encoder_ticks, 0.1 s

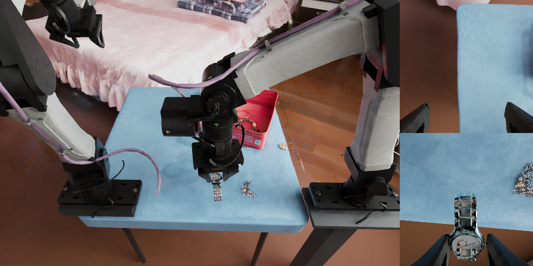R joints 88 105 77 -62 0 81, 9 21 103, 0 -1 -100, 12 -99 0, 32. L joints 12 73 88 -77 6 11, 275 353 311, 46 0 -89, 0 -100 0, 63. Camera -322 33 562, 72 5 -69, 4 -100 -3
3051,3244,2919,1344,2047,2972,32,2185,2882,3044,1173,2113,2171,63

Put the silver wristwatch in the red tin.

2884,3163,2932,1236,2047,2800,0,2185,2882,3044,1173,2113,2171,64
